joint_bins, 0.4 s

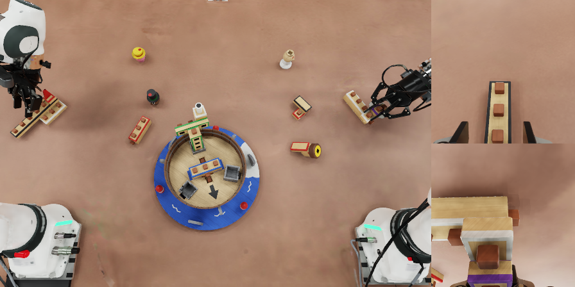R joints -48 23 31 -133 21 117 28, 377 -521 69, -36 61 -71, -87 -50 1, 31. L joints -18 24 21 -126 21 112 -153, 377 665 77, -57 42 -71, 59 81 0, 55. Camera 0 1 849, 32 1 -95, 1 -100 0

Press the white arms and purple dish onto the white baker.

128 127 128 128 128 127 128 0 128 128 128 128 128 128 128 158
